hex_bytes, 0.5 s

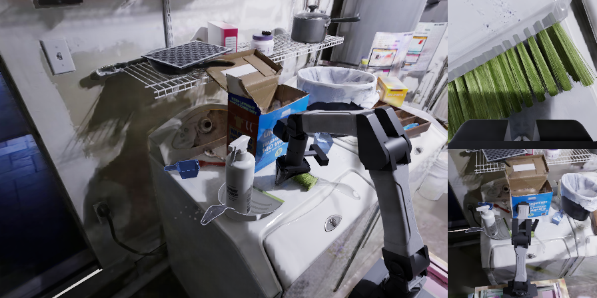R 196 604 668, 0 100 1, 14 1 -99, 2. Camera 610, 1 57 82, 100 -1 0

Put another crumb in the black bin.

88D82A4BD86387C798FFF
